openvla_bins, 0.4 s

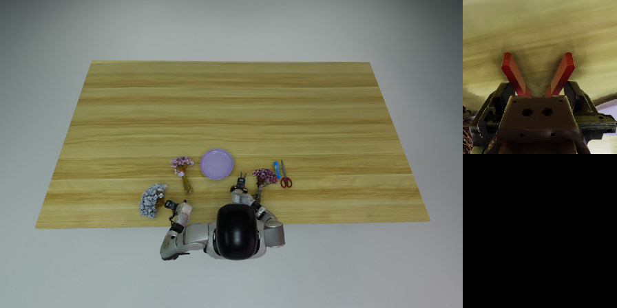R 46 192 1177, 11 -9 99, -97 -22 9, 55. L -304 292 1127, -51 17 85, -36 85 -38, 12. Camera 1167, 0 -40 -92

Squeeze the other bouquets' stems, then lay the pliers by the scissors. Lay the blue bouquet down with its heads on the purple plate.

136 111 93 151 121 85 164 141 117 104 134 129 137 0
